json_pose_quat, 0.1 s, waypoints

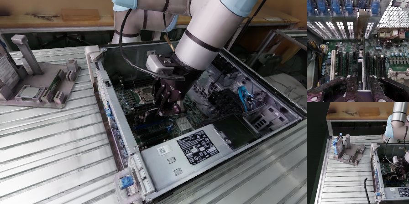R 456 -68 85, -2 -26 -97, -100 0 2, 17. Camera 661 -231 412, -55 39 -74, 42 89 15
{"arm": {"position": [0.456, -0.068, 0.085], "rotation": [0.099, 0.703, -0.699, 0.086], "gripper": 0.017}}

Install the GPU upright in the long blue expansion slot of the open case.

{"arm": {"position": [0.456, -0.068, 0.082], "rotation": [0.100, 0.705, -0.698, 0.079], "gripper": 0.000}}
